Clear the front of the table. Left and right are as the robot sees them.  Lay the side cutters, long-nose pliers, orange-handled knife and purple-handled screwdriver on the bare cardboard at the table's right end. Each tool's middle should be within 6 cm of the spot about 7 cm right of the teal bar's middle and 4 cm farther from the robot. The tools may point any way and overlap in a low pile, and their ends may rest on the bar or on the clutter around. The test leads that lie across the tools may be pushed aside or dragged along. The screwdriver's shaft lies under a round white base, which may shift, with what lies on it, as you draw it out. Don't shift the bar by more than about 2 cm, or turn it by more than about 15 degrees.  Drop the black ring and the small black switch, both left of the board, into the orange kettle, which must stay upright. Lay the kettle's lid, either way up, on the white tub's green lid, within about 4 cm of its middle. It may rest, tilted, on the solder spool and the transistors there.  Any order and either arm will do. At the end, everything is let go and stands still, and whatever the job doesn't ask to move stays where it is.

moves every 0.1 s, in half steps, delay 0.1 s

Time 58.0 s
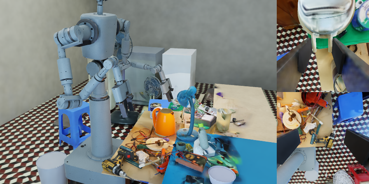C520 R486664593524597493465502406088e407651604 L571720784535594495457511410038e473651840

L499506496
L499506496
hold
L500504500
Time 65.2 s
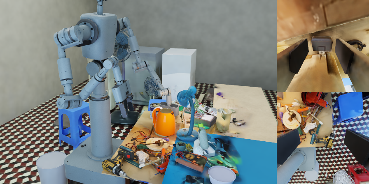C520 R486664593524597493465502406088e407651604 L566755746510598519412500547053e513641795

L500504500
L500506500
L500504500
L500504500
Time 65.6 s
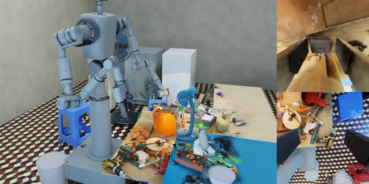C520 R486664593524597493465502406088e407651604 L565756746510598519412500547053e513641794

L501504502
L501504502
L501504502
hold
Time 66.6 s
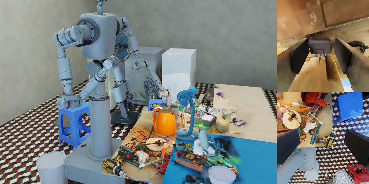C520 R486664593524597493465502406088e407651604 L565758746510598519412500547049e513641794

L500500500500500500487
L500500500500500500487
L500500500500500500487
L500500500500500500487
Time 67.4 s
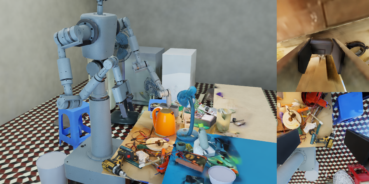C520 R486664593524597493465502406088e407651604 L565758746510598519412500547037e513640794

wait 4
L495476493
L492452488
L487426481494488500500
L484406480490478501500
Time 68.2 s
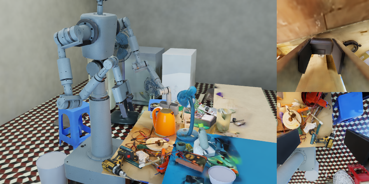C520 R486664593524597493465502406088e407651604 L565752744510598519412500547037e512641795

L484400478490478501500
L483398476490478501500
L481400471490478501500
L484400467490478501500
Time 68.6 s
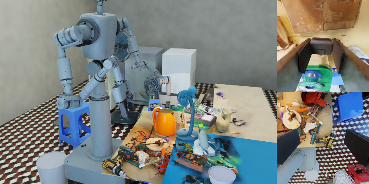C520 R486664593524597493465502406088e407651604 L561729739506599513405501530037e511643801

L487406452490476501500
L489412438488476502500
L491422422488478502500
L494432413490478501500
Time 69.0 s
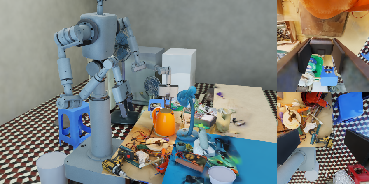C520 R486664593524597493465502406088e407651604 L558712731502600508401501514037e510643798

L495442415490480501500
L498448422492480501500
L499470456496490501500
L499490485e514492497
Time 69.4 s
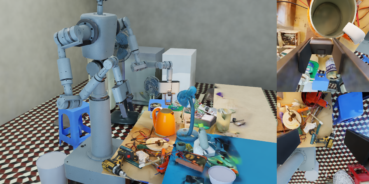C520 R486664593524597493465502406088e407651604 L556698712501600500400501498037e511639785

Le512496511
hold
hold
hold
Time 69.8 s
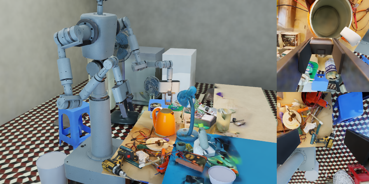C520 R486664593524597493465502406088e407651604 L556698712500600501400500497037e512638783

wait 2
L493512473e497496480
L474532422e490484442
L469532411e487480434
L481512454e494488464
L496500489
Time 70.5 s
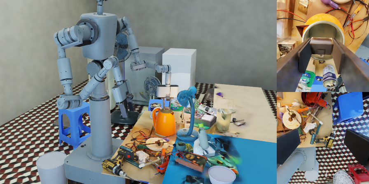C520 R486664593524597493465502406088e407651604 L552703699500600500400500498037e510636775

hold
hold
hold
L500500500500498500522
L500500500500498500522
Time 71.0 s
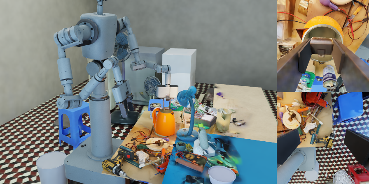C520 R486664593524597493465502406088e407651604 L552703698500600500400500498043e510635774

L500500500500500500509
hold
hold
hold
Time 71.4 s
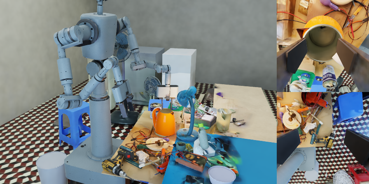C520 R486664593524597493465502406088e407651604 L552703698500600500400500497058e510635774

hold
hold
L501482508
L502464516
L505452532503506497500
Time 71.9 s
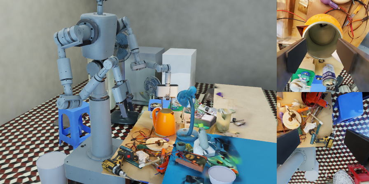C520 R486664593524597493465502406088e407651604 L552701700500600501400500497058e511635775

L507448549507512495500e539492539
L507450557513516493500e548486545
L513452566518522490500
L511458560516522492500
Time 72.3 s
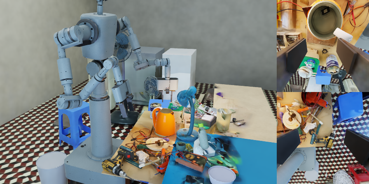C520 R486664593524597493465502406088e407651604 L553690711504600508400504506058e517634782

L507462557514520493500
L505478532507510495500
L503494508
hold
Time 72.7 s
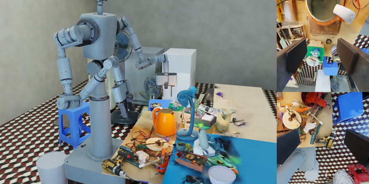C520 R486664593524597493465502406088e407651604 L554684720509598515402506518058e520633786

hold
L501514504504502499500e496502499
L510550518509504495500e485514505
L517596536516508490500e469528515
L517634560524516485500e457538522
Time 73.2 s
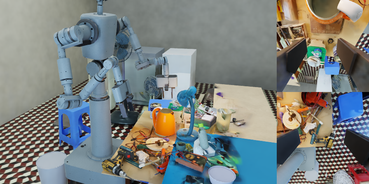C520 R486664593524597493465502406088e407651604 L557691722513597519403509520058e518635787

L512658583530526483500e445544530
L504666596536534483500e436548534
L493662605540542486500e430544531
L480650600540548488500e431540533
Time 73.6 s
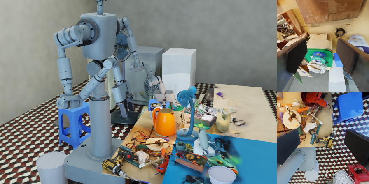C520 R486664593524597493465502406088e407651604 L560723738532588535411514544058e507643792

L471632591537550491500e435534532
L465608574533548497500e442528529
L466580554525540499500e455520522
L475546532515524501500e471512514
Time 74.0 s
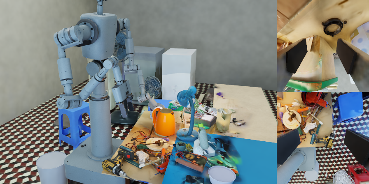C520 R486664593524597493465502406088e407651604 L555748755550576541433504574058e495650798

L488518515506508500500e489504504
L497504503
hold
hold
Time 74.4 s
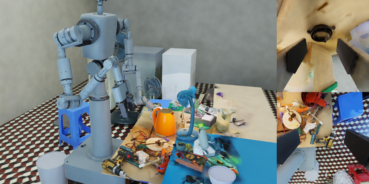C520 R486664593524597493465502406088e407651604 L553752759553574541439500579058e492651800

hold
L503504501
L503506501
L503506501
L503506501e466508493
L503506501e459510491
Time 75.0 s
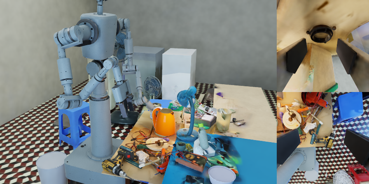C520 R486664593524597493465502406088e407651604 L553753760553574541439500579058e492651800

L494508502
L499506503
L501504502
L501504502e483504495
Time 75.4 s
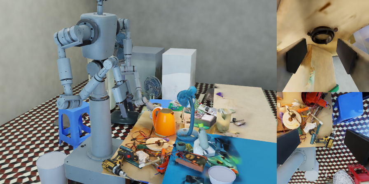C520 R486664593524597493465502406088e407651604 L554754759553574541439500579058e487652798

L501504502e481504494
L499506503
L501506502
L501506502
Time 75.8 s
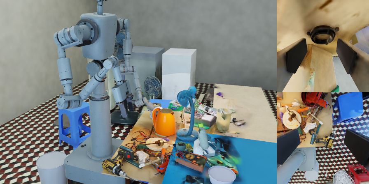C520 R486664593524597493465502406088e407651604 L554755760553574541439500579058e485653797

L501504502
L503504501
L503504501
hold
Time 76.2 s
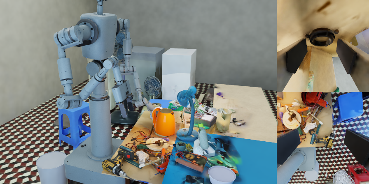C520 R486664593524597493465502406088e407651604 L554756760553574541439500579058e485653797

hold
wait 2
L500500500500500500494
L500500500500500500494
L500500500500500500487
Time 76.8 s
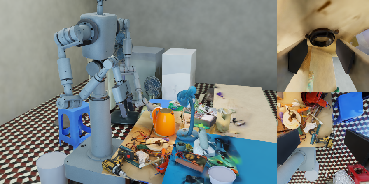C520 R486664593524597493465502406088e407651604 L555756760553574541439500579054e485653797

L500500500500500500487
L500500500500500500487
L500500500500500500487
L500500500500500500487
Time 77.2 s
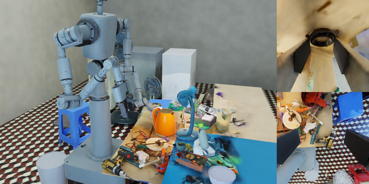C520 R486664593524597493465502406088e407651604 L555756760553574541439500579045e485653797

L500500500500500500494
L500500500500500500494
L500500500500500500494
L500500500500500500504
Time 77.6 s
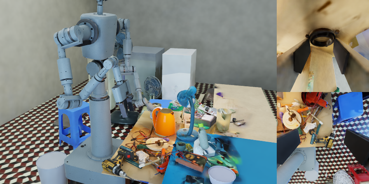C520 R486664593524597493465502406088e407651604 L555756760553574541439500579045e485653797

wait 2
L499478492
L500458483499502503500
L500436470491504512500
L500420464487506522500
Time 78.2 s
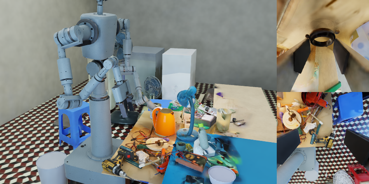C520 R486664593524597493465502406088e407651604 L555750756552576539440500580045e485653798

L501412461483506525500
L502410459482506526500
L502410453482506526500
L503410448482506526500
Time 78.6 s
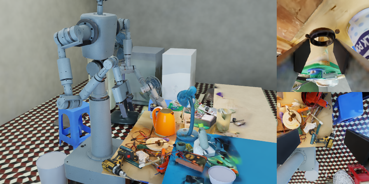C520 R486664593524597493465502406088e407651604 L554734749539587529444497583045e486653804

L501414444482506526500
L502414440482506526500
L501414438482506526500
L503414437480506526500
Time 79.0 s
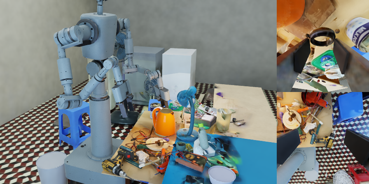C520 R486664593524597493465502406088e407651604 L554714738519597515449497586045e493650798

L503424442483506523500
L503430448484506521500
L502460470491504512500e535482490
L506488492e521492505
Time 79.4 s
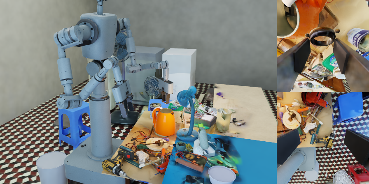C520 R486664593524597493465502406088e407651604 L553700726503600503453499588045e500646790

L503498501
hold
hold
L502502487e503496490
L506510451498500501500e510486462
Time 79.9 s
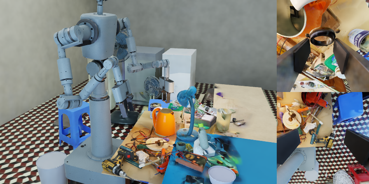C520 R486664593524597493465502406088e407651604 L554699725503600502453499588045e503644789

L510514414497500503500e518472436
L507512395498500505500e522460420
L506508402497502503500e520460425
L501502436e512472451
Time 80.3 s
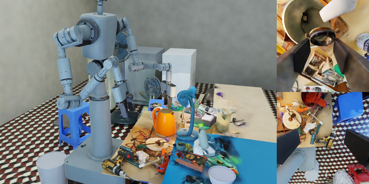C520 R486664593524597493465502406088e407651604 L556702709501600501453499588045e506640779

L499498473e505488479
L500500494
hold
hold
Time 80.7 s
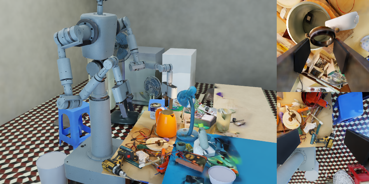C520 R486664593524597493465502406088e407651604 L556702703501600500454500589045e507637773

hold
L500488489
L503478480
L503484480e534480499
L504494486e538482510
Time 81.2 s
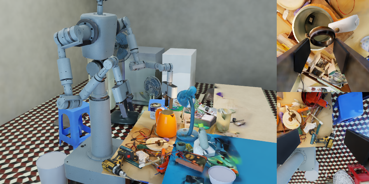C520 R486664593524597493465502406088e407651604 L555700700500600500454500589045e508635772

L507500495
L502500495
L502498493
L502498493e531484508
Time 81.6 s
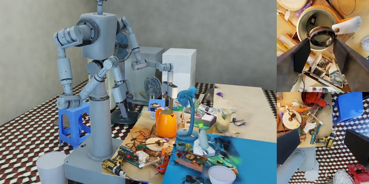C520 R486664593524597493465502406088e407651604 L556700699500600500454500589045e512633773

L502500493e536482513
L506498500
L503498497
L501500496
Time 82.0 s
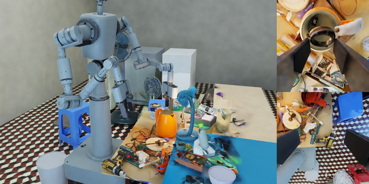C520 R486664593524597493465502406088e407651604 L556700697500600500454500589045e517631774

L501500496e523486505
L502500495e528482507
L506498498
L503500497
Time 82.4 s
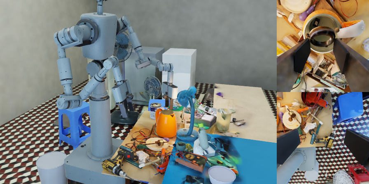C520 R486664593524597493465502406088e407651604 L556699696500600500454500589045e520628774

L501500496
L502498495
L502500495e515488499
Le516488503
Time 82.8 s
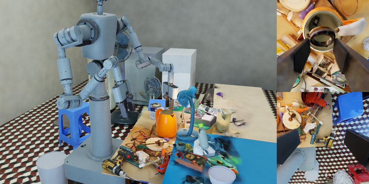C520 R486664593524597493465502406088e407651604 L557700695500600500454500589045e521628774

hold
hold
hold
hold
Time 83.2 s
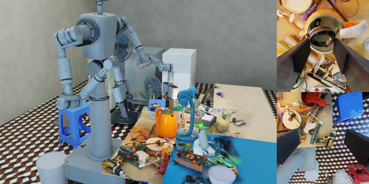C520 R486664593524597493465502406088e407651604 L556700694500600499454501589045e522626774

L500498500501500502514
L500500500501500502510
hold
hold
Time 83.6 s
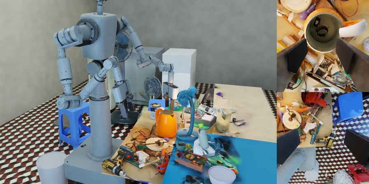C520 R486664593524597493465502406088e407651604 L557700695500600500454500589056e522626774

hold
hold
hold
hold
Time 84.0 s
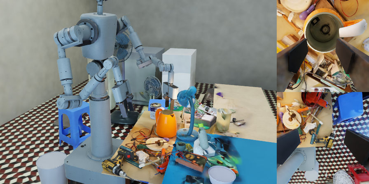C520 R486664593524597493465502406088e407651604 L557700695500600500454500589055e522626774

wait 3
L500498500499498498500e498502501
L496500499499492498500e494506500
L493500498500486500500e491508499
L489500498498478501500e485512499
L487500498498472501500e480516498
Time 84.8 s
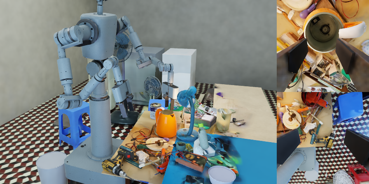C520 R486664593524597493465502406088e407651604 L557700695500600501449500586055e522627774

L483502500498466501500e476520498
L483500500497460499500e472522499
L482502502498456501500e468524499
L480502503498452501500e465524498
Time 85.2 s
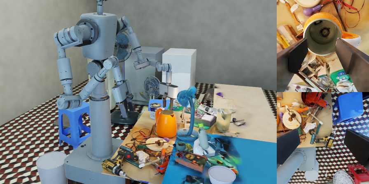C520 R486664593524597493465502406088e407651604 L553700695501600499426501567055e516631774

L480500505498448501500e463524498
L482500509498444501500e460526500
L483502512498442501500e458526500
L482502515498442501500e458524500
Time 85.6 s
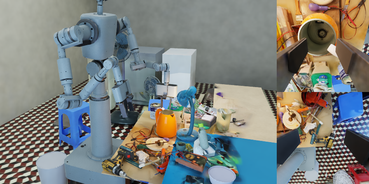C520 R486664593524597493465502406088e407651604 L550700696501600498407502537055e510635773

L481504519499442503500e458524500
L482504521499442503500e458522500
L483504523501442502500e458520500
L485504524501444502500e460518500
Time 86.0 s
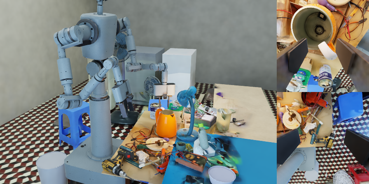C520 R486664593524597493465502406088e407651604 L547700700502600499401501488055e500640773

L486504526501448502500e462516501
L486504526501452502500e465514502
L487504524501458502500e468512501
L488504521501464502500e472510499
